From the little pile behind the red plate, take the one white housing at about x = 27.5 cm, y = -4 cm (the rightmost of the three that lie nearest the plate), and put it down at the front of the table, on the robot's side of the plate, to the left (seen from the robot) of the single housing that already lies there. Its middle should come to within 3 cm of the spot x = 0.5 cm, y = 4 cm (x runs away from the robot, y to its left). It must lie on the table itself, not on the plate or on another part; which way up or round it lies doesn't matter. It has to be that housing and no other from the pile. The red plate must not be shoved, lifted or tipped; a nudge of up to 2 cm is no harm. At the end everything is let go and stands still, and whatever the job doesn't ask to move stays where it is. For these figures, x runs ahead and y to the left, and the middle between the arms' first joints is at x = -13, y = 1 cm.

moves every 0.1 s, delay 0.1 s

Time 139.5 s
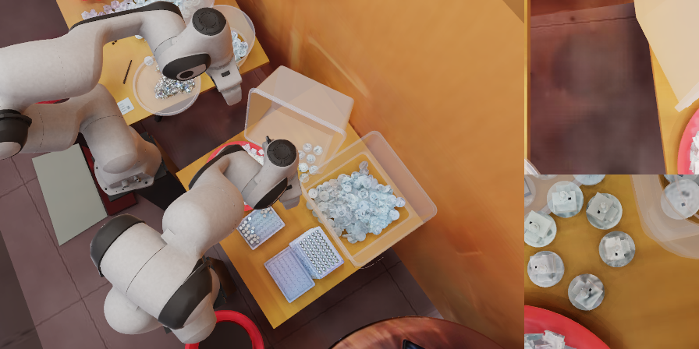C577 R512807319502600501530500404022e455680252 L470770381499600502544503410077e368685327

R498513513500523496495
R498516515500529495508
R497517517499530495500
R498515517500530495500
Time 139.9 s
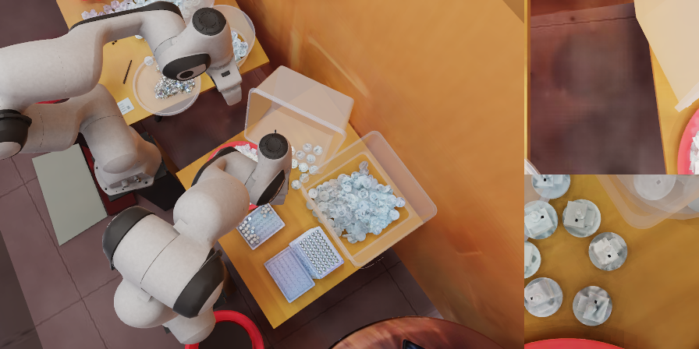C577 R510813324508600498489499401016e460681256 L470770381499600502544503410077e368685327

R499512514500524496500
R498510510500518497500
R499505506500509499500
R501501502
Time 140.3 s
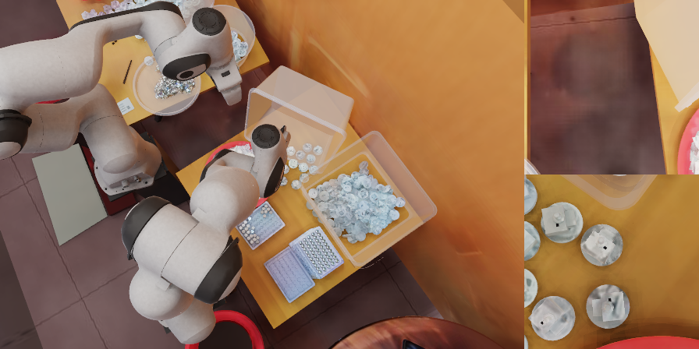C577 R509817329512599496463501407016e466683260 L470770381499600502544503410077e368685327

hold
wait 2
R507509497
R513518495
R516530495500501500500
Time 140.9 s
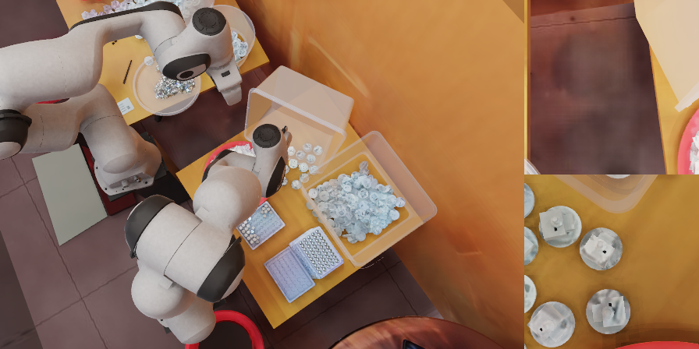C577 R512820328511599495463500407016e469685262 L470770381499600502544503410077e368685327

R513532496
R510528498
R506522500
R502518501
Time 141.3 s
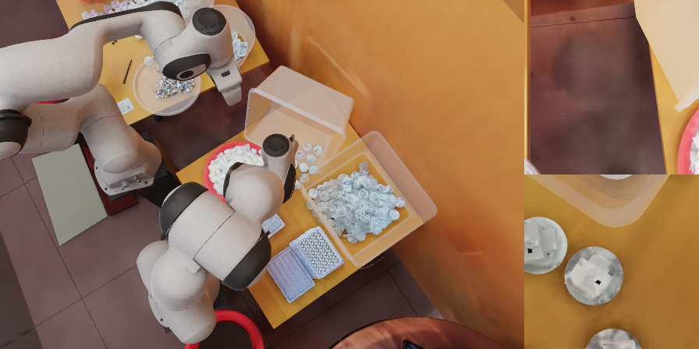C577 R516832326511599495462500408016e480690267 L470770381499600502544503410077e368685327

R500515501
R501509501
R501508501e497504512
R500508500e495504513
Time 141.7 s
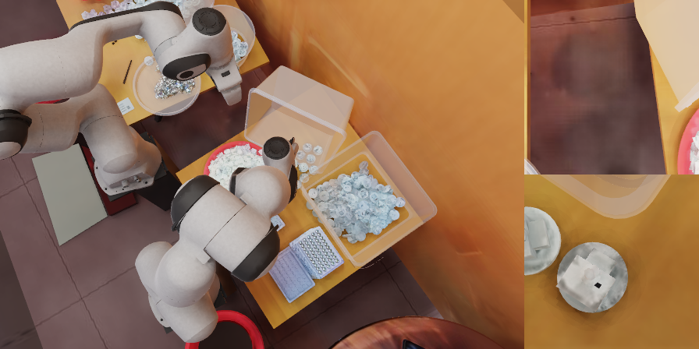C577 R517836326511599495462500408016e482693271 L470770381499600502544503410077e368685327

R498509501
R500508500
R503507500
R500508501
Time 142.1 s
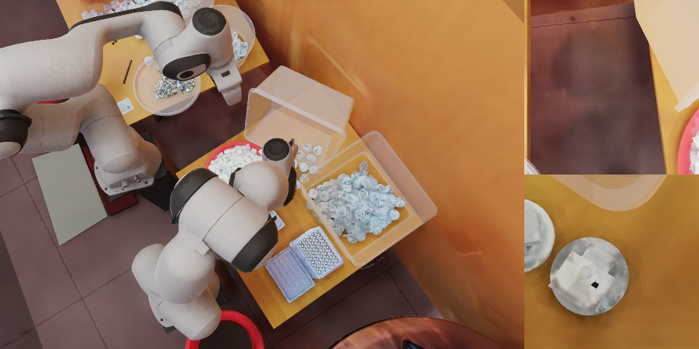C577 R517839326511599495462500408016e482695275 L470770381499600502544503410077e368685327

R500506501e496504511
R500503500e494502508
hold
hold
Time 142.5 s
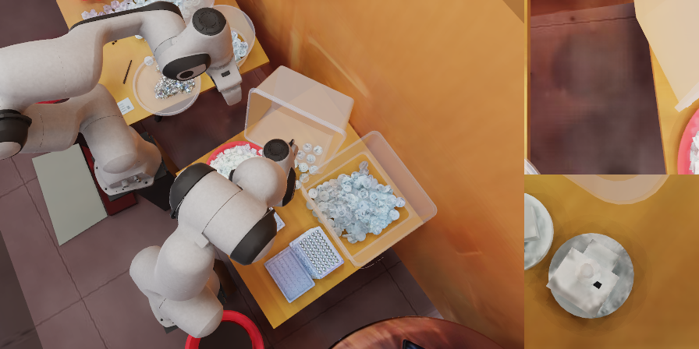C577 R516841326511599495462500408016e481696277 L470770381499600502544503410077e368685327

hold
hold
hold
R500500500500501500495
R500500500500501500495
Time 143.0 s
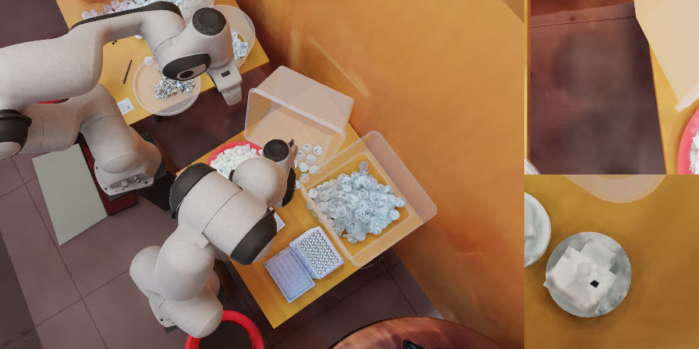C577 R517841326511599495461500408014e481696277 L470770381499600502544503410077e368685327

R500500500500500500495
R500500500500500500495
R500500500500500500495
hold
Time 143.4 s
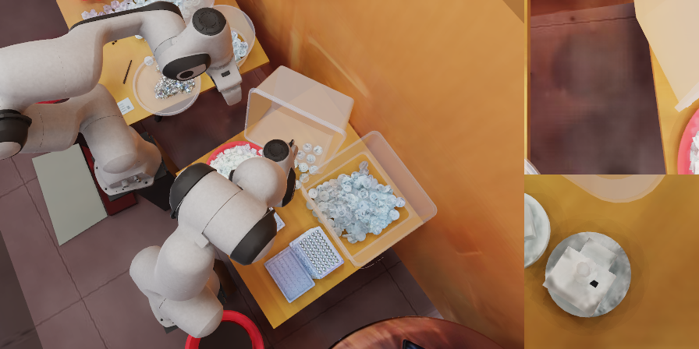C577 R517841326511599495461500408000e481695277 L470770381499600502544503410077e368685327

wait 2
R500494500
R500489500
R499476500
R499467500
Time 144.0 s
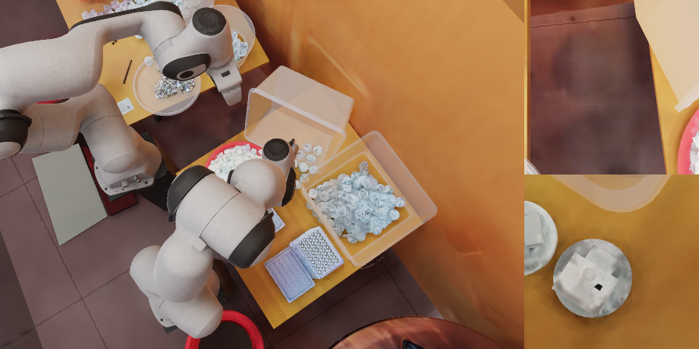C577 R517836326512599496461501408000e478692273 L470770381499600502544503410077e368685327

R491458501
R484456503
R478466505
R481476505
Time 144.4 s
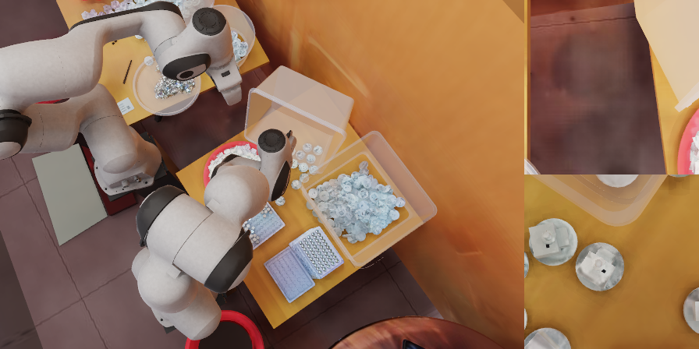C577 R512819328512599496461501408000e468685264 L470770381499600502544503410077e368685327

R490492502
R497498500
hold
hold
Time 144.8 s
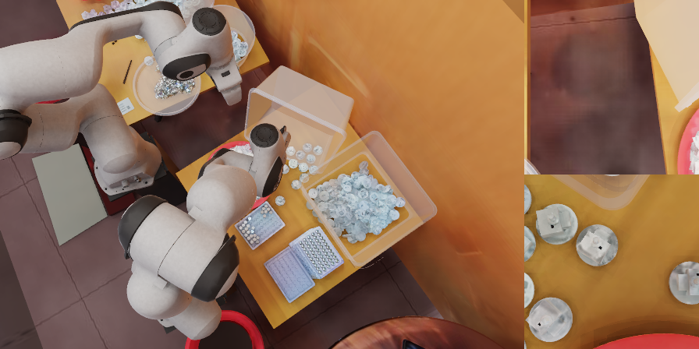C577 R509816328512599495461500408000e464683261 L470770381499600502544503410077e368685327

hold
hold
R502507491500499500533
R505513481500498500533
R507518472500496500521
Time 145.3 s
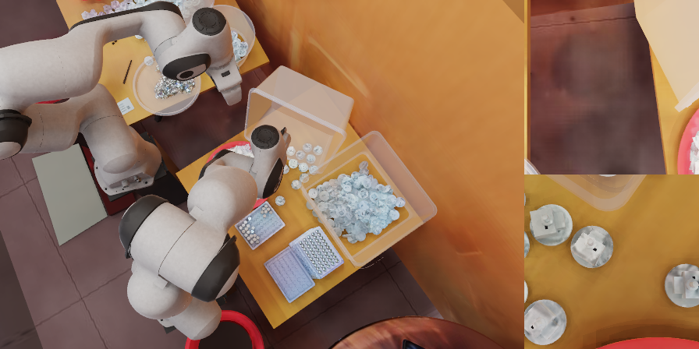C577 R510819324511599495462500407032e465683261 L470770381499600502544503410077e368685327

R508518471501495500500
R507516476501495499500
R506521479501495499500
R505525482500496500500
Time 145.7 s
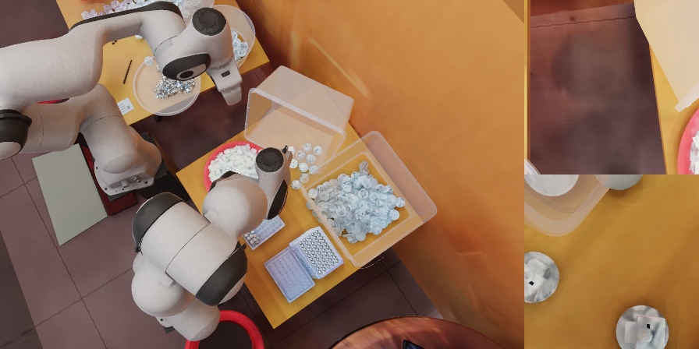C577 R513826314512599496470500405031e470685262 L470770381499600502544503410077e368685327

R505525484500496500500
R504521492
R502517499
R500516503
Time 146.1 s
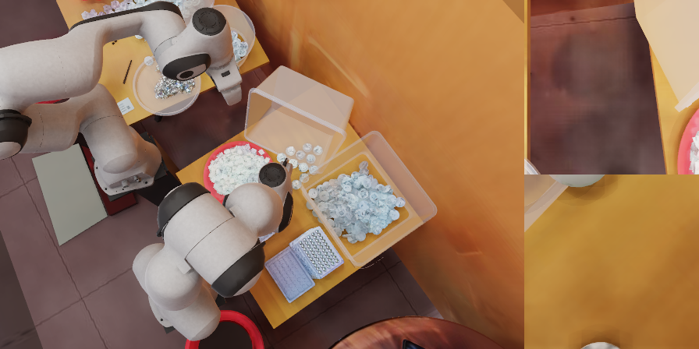C577 R514836309512599497473500404031e477689266 L470770381499600502544503410077e368685327

R501510501
R501508500
R500507500
R500508501
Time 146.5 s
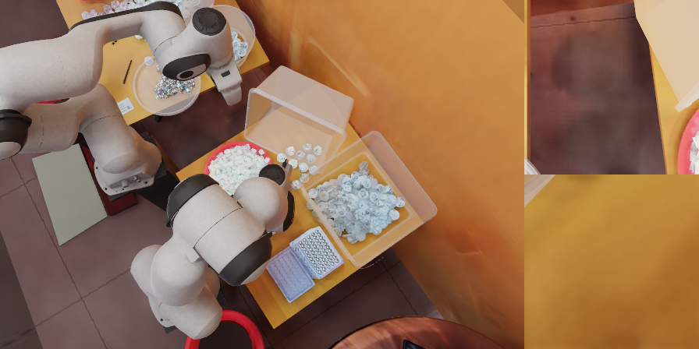C577 R514840309512599497473500404031e480692271 L470770381499600502544503410077e368685327

R501508501
R501507501e497505513
R500507501e496506515
R499505501
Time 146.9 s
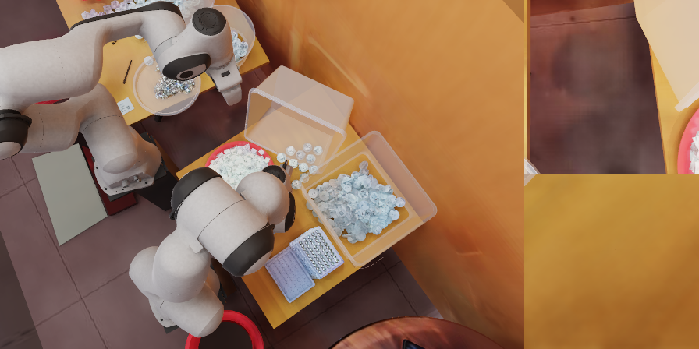C577 R514843309512599497473500404031e481694274 L470770381499600502544503410077e368685327

R500502499
R502500499
hold
hold
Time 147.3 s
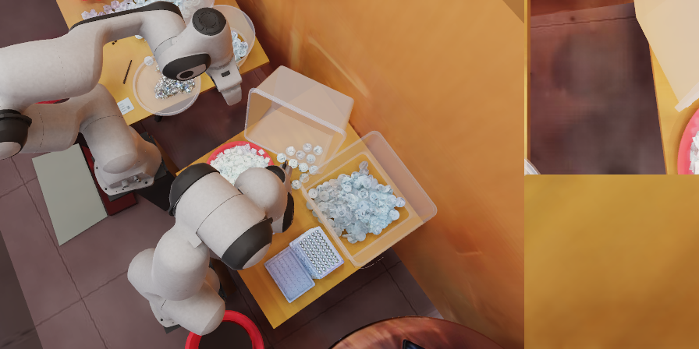C577 R514843309512599497473500404031e480694276 L470770381499600502544503410077e368685327

hold
R500501500500500500495
R500501500500500500495
R500500500500500500494
R500500500500500500494
R500500500500500500495
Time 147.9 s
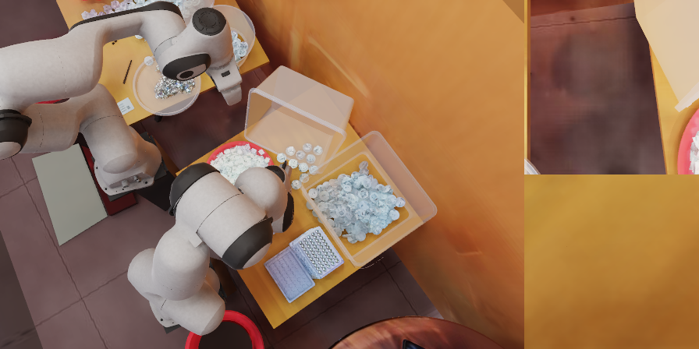C577 R514843309512599497473500404022e480695276 L470770381499600502544503410077e368685327

R500500500500500500494
R500500500500500500495
R500500500500500500495
R500494500500500500507
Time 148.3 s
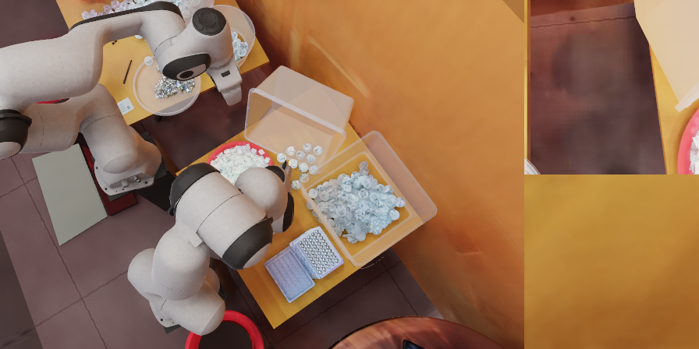C577 R514843309512599497473500404022e480694275 L470770381499600502544503410077e368685327

R500488500
R499472499
R498462499
R490454500
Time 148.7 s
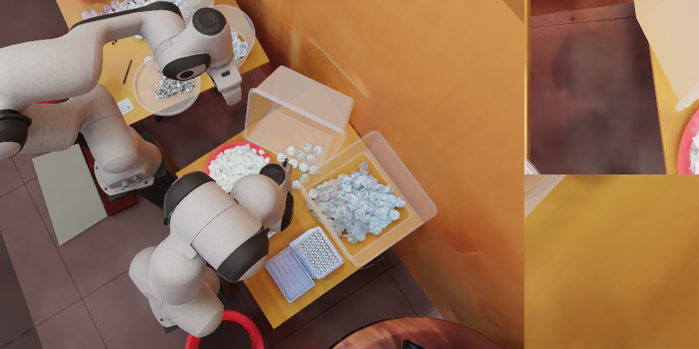C577 R515834310513599497473501404022e474689267 L470770381499600502544503410077e368685327

R482453501
R477462503
R480470502
R489488501
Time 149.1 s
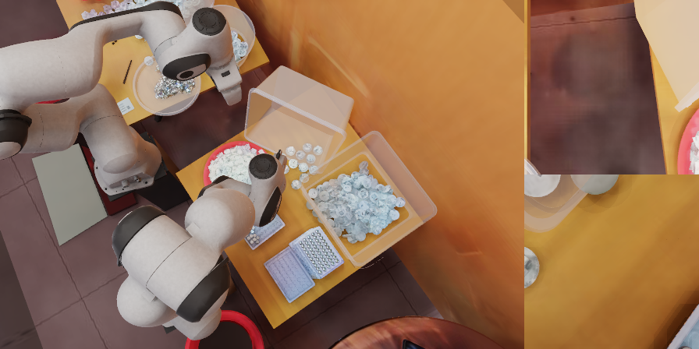C577 R507817311513599497473500404022e460681253 L470770381499600502544503410077e368685327

R496497499
R500502499
hold
hold
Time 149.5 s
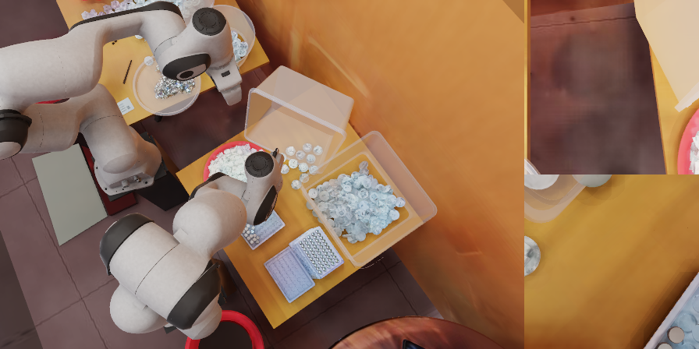C577 R507816311512599497473500404022e456680251 L470770381499600502544503410077e368685327

hold
R486501500500499501500
R471501501500497501500
R461499501500493500500
R463497501501491500500
R467499500501490501500
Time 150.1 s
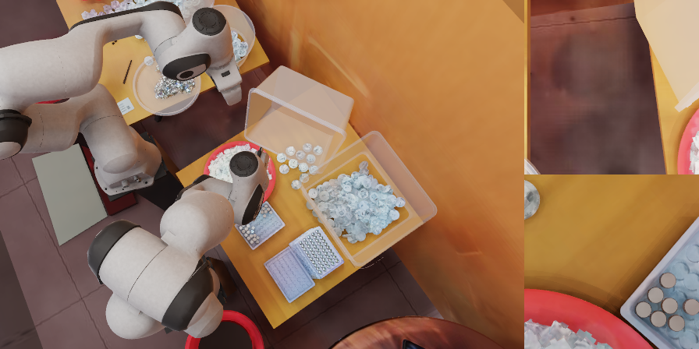C577 R493817312512599498482500402022e452679248 L470770381499600502544503410077e368685327

R466500500500489502500
R465499500500488501500
R468498501500489501500
R468499500500489501500
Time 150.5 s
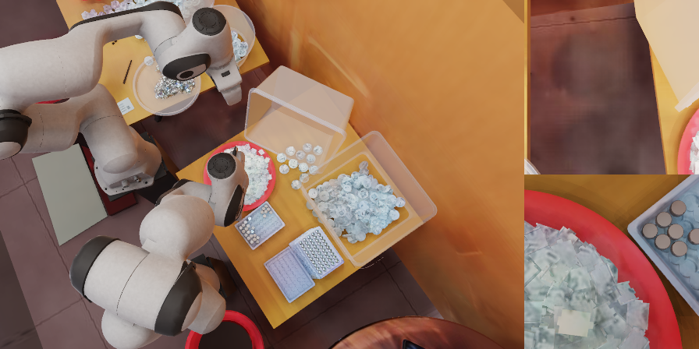C577 R479817312510599500500500400022e447679244 L470770381499600502544503410077e368685327

R467500501500487501500
R468499500500488501500
R468500500500489501500
R468502500500488501500
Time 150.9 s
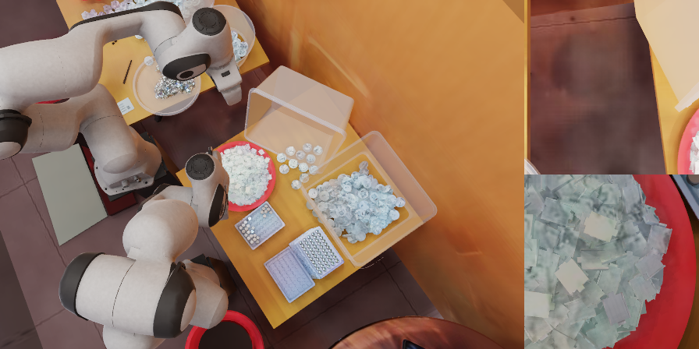C577 R466817313509600501519500402022e446679241 L470770381499600502544503410077e368685327

R468503500500489501500
R473512499500490501500
R476521499501489501500
R477524500501489502500
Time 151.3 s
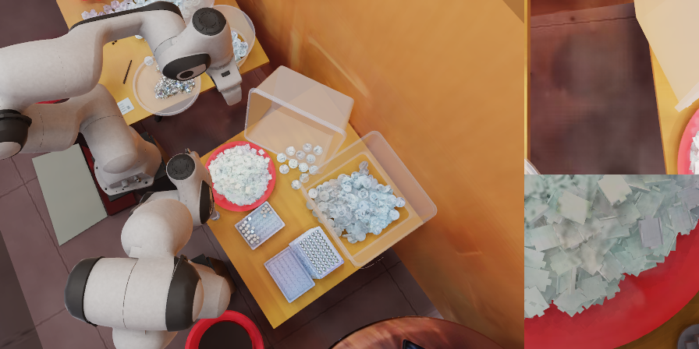C577 R453822313507600502536499407022e449680247 L470770381499600502544503410077e368685327

R487527501501493501500
R496527502500497500500
R500528501500498500500
R499522501
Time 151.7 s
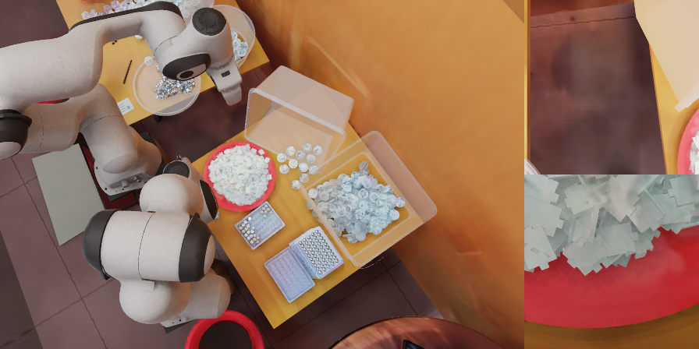C577 R450833312505600502543500410022e452683265 L470770381499600502544503410077e368685327

R499515502
R499512501
R500511501
R501509501
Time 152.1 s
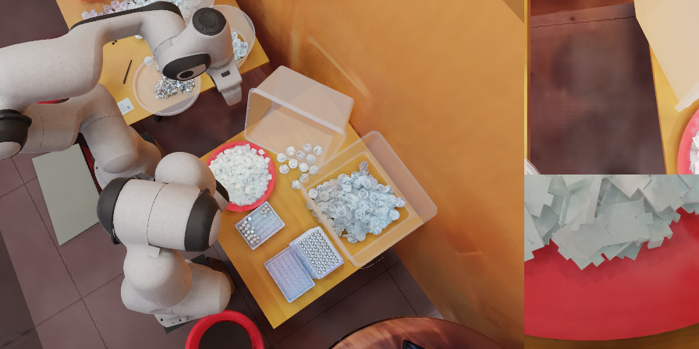C577 R450839313506600502543500410022e453688277 L470770381499600502544503410077e368685327

R499506500
R499505500e480505510
R500505500
R500507499
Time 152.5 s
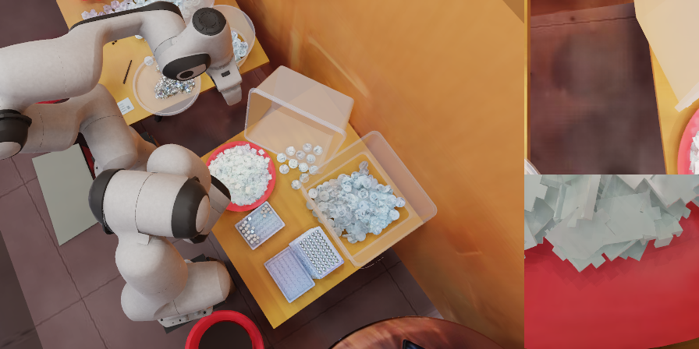C577 R449841313506600503544500410022e447691282 L470770381499600502544503410077e368685327

R500507500
R500504501
hold
hold
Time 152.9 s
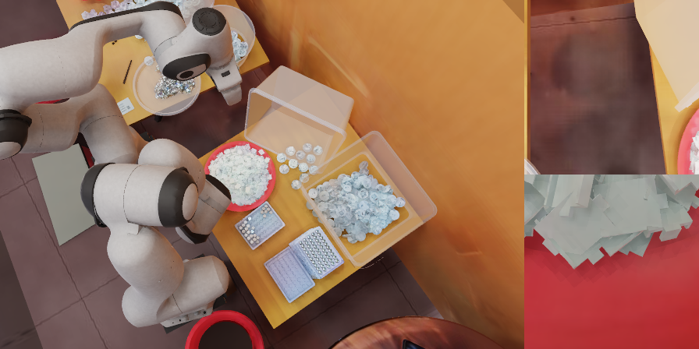C577 R449843313506600503544500410022e443693285 L470770381499600502544503410077e368685327

hold
R500499500500500500514
R500499500500500500513
R500499499500500500509
hold
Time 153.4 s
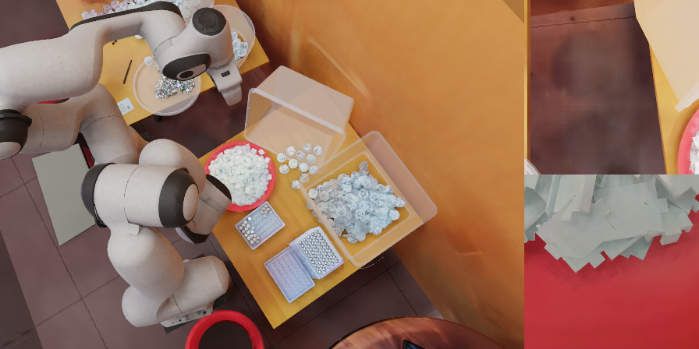C577 R449843313506600503543500410036e443693285 L470770381499600502544503410077e368685327

hold
hold
R500492500
R500484500
R502465500500500501500
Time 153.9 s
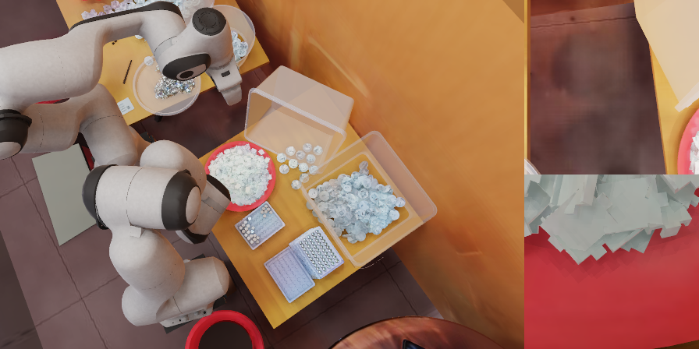C577 R449840313506600503544500410035e446690279 L470770381499600502544503410077e368685327

R501454499499500503500
R498445497497500505500e486471397
R497434498495500507500e484478383
R498430495495499508500e489485380
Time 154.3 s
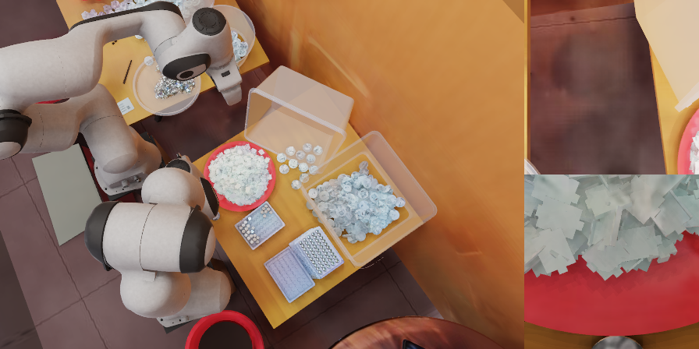C577 R450828316506600503543500410035e451682255 L470770381499600502544503410077e368685327

R494431492495499510500e494493385
R489454492497499509500e497500423
R493484496499499505500
R501510500
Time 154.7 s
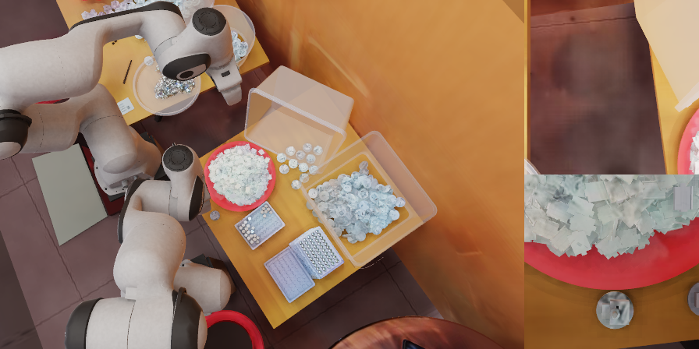C577 R448809313497600499544500410035e450680227 L470770381499600502544503410077e368685327

R501506501
R500498502
hold
hold
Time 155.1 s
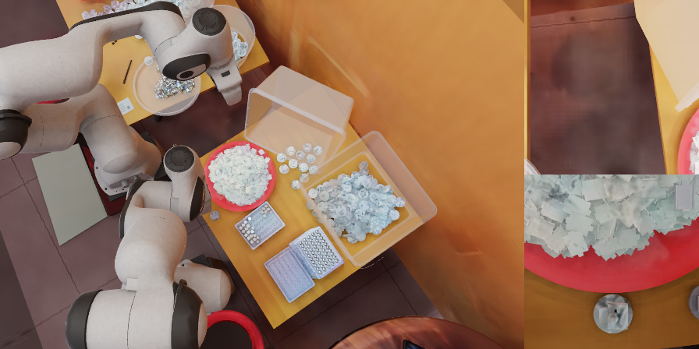C577 R449810314497600499544500410035e450679230 L470770381499600502544503410077e368685327

hold
hold
hold
hold
hold
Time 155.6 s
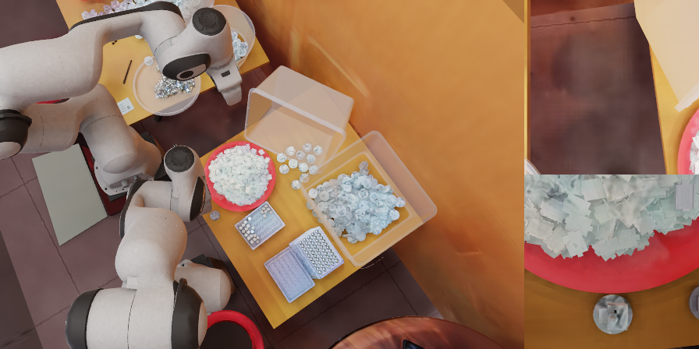C577 R449811314497600499544500410035e450679230 L470770381499600502544503410077e368685327

hold
hold
hold
hold
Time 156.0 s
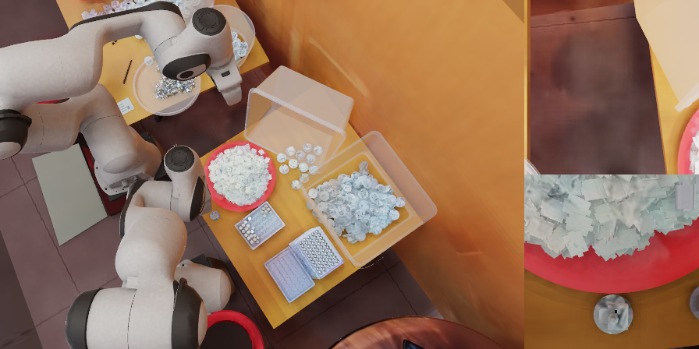C577 R449811314497600499544500410035e450679230 L470770381499600502544503410077e368685327

hold
hold
hold
hold
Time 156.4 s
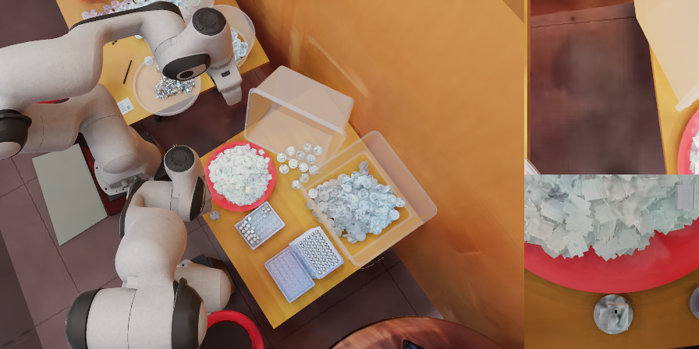C577 R449811314497600499544500410035e450679230 L470770381499600502544503410077e368685327

hold
hold
hold
hold
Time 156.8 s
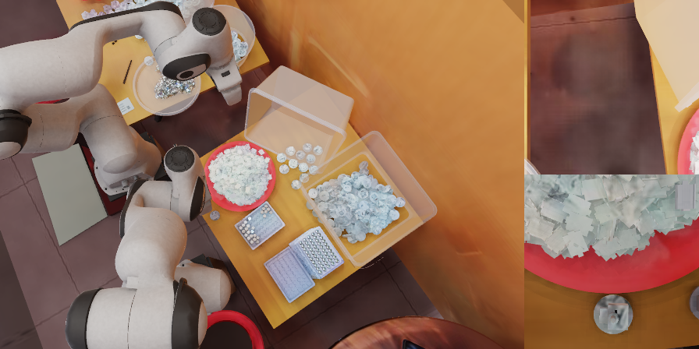C577 R449811314497600499544500410035e450679230 L470770381499600502544503410077e368685327

done
